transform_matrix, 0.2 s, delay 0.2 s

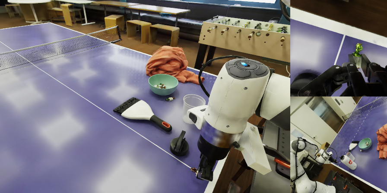R 334 282 48, -1 4 -100, -28 96 4, 17. Camera 328 588 506, 48 -65 -58, -79 -61 2
matrix: -0.961 -0.278 -0.013 0.334 -0.278 0.960 0.038 0.282 0.002 0.040 -0.999 0.048; gripper: 0.017

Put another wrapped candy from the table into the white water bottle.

matrix: -0.955 -0.298 0.001 0.342 -0.298 0.955 0.004 0.189 -0.002 0.004 -1.000 0.183; gripper: 0.000
